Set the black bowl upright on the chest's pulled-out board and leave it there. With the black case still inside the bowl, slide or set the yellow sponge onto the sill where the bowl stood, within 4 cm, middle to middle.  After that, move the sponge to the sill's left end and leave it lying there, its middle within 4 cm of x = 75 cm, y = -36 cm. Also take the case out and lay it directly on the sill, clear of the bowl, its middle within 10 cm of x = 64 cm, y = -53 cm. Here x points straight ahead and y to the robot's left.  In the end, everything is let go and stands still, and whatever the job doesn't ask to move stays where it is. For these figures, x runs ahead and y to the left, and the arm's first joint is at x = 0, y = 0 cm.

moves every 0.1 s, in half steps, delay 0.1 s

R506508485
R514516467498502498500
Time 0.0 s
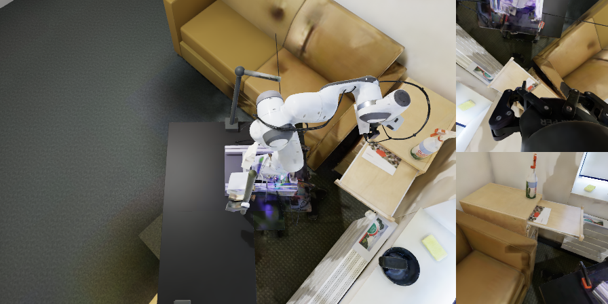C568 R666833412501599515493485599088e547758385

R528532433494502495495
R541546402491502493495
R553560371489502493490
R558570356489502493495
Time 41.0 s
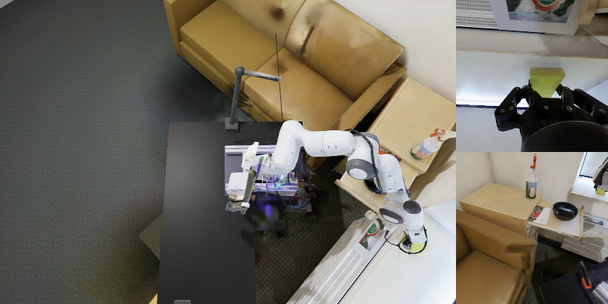C568 R744917286539585463568501573062e645801365

R592508575504502500490
R580520559
R564532543
R546536523502506500490
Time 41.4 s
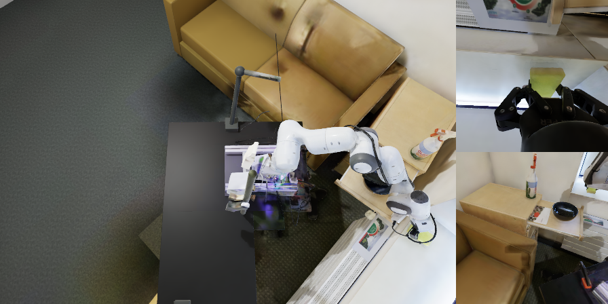C568 R756919299540585464566501575063e649806372

R535538512502508500490
R529536509502508500490
R529534509504506500490
R525522509504506500490
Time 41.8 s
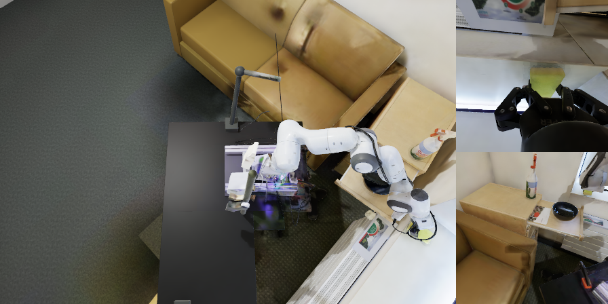C568 R759924301539585464566501575063e651811374

R521512506504506500490
R518506504504506500519
R513506506504508500519
R511506505504508500519
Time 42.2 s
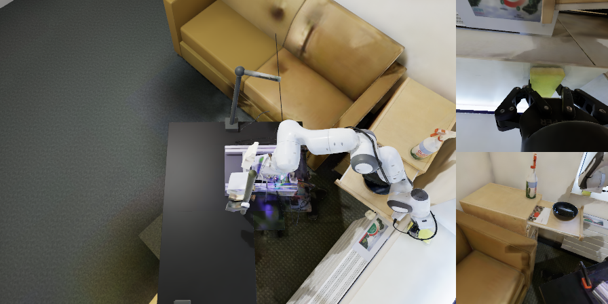C568 R760925301540584464566501575066e652813374

R511504505504508500513
R511502505504506500500
R512500503504506500500
R512500503504506500500
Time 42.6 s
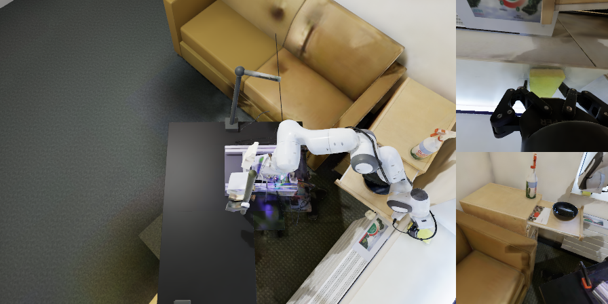C568 R760926301539584463566501575082e652814374

R512500503504506500500
R512500503504506500500
R512500503504506500500
R510500503504506500500
R508500503
R504502502
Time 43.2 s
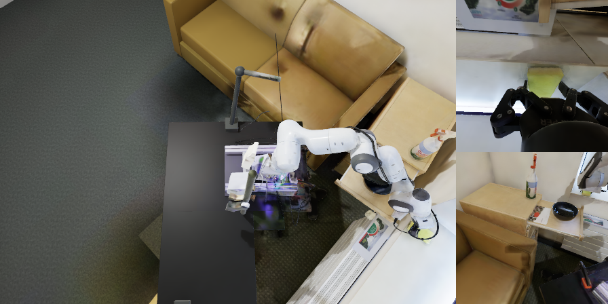C568 R761926302539585464568500573082e652815375

hold
hold
hold
hold
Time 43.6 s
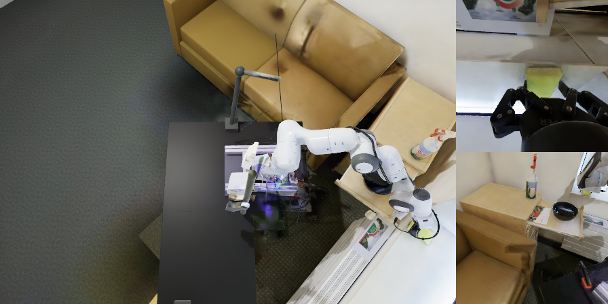C568 R762926302538585464568500573082e653815375

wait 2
R489474511
R475450521
R438424533
R398406545
R360406569505496507500
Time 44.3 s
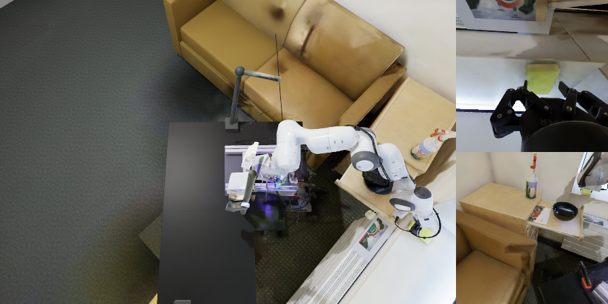C568 R761921303538584463569501573082e651811377

R333416590509490511500
R340440633515478524500
R357458667519468532500
R382474692524458541500
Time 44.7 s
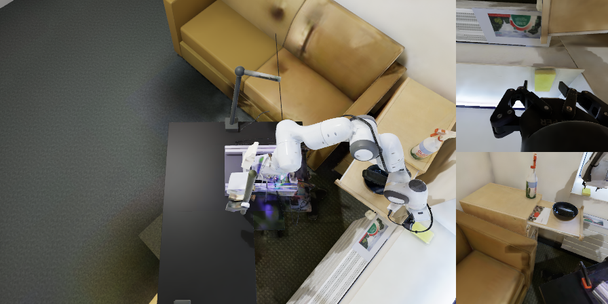C568 R745912312534588466568502574082e644793383

R401484706525454545500
R415488704527452545496
R422488695527452545500
R427488687525450545494
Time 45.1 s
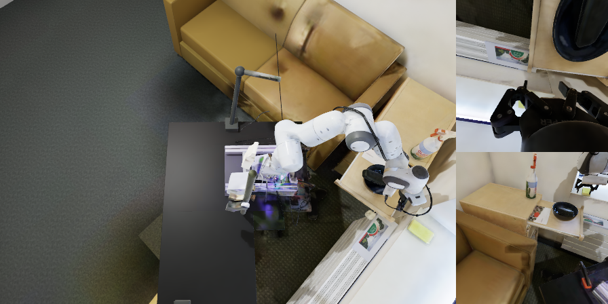C568 R734911340518597483553505585079e636781388

R430488679525450545500
R440488658522454539500
R452486638518458534500
R467486599513466526500
